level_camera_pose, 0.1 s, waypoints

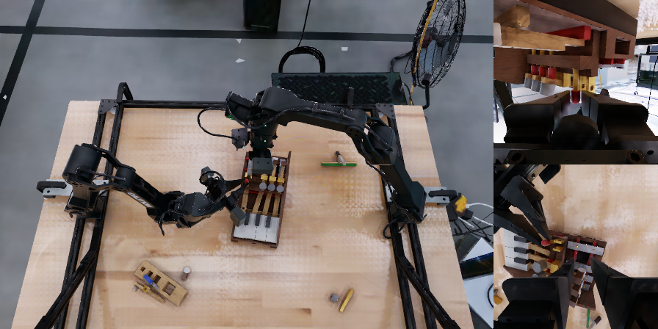R 45 915 446, -14 99 -10, -5 9 99, 23. L 10 937 372, 79 19 58, -60 3 80, 10. Camera 1040, 2 91 42, 100 -2 0
R511729361486599490495509599023 L503734343579519558440503580010

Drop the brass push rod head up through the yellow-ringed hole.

R511729361485598491495509599023 L503735343579519558440502580000
